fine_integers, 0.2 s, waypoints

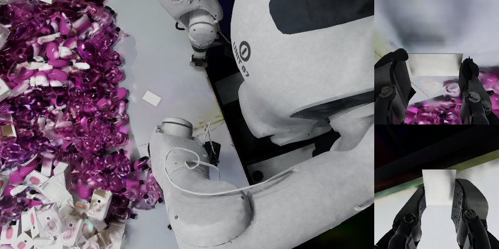R 116 -223 13, 0 0 -100, 39 92 0, 30. L 296 71 41, 1 0 -100, 50 87 0, 52. Camera 305 202 952, -8 -23 -97, -95 32 0
11627,-22285,1264,-6282,-30778,-30,2997,29587,7148,4082,8048,30315,5,5209

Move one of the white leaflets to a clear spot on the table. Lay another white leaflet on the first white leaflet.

11585,-22267,1269,-6095,-30780,9,2456,28739,4056,2682,9435,29911,26,4650
